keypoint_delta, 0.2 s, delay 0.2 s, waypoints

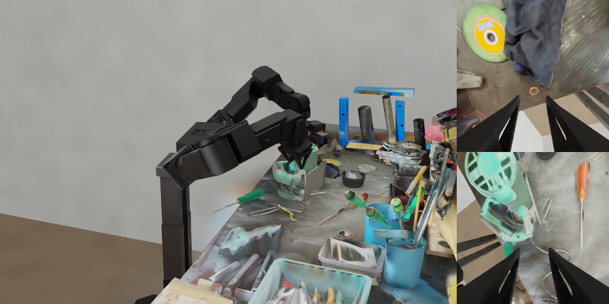R 222 645 1662, 15 93 32, 65 15 -74, 47. L 280 720 2057, 1 100 -2, -71 -1 -71, 44. Base. Camera 800, 0 34 94, 100 0 0

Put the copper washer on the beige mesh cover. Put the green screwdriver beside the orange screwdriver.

R444519510500503496507499490 L476518527501500505495500499 B500500500
